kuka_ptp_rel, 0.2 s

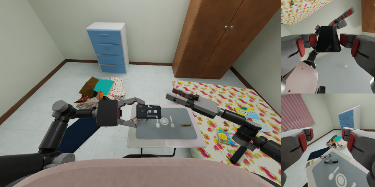R joints -105 51 -110 95 -37 36 -98, 505 -208 338, 59 80 -10, 72 -58 -39, 106. L joints -103 -101 90 -84 -84 89 -73, 343 -24 365, -3 -100 9, 90 1 43, 61. Torso joints 14. Base. Camera 78 2 829, 65 -1 -76, -1 -100 0

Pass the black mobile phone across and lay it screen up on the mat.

R: PTP_REL {A1 -4.88, A2 3.76, A3 -0.21, A4 8.55, A5 -0.54, A6 -17.98, A7 6.60}
R: GRIP(99.0)
L: PTP_REL {A1 -1.97, A2 0.37, A3 2.69, A4 -1.14, A5 3.95, A6 -0.41, A7 8.81}
L: GRIP(24.9)
SET_base({forward 0.0, left 0.0, turn_left -0.05})
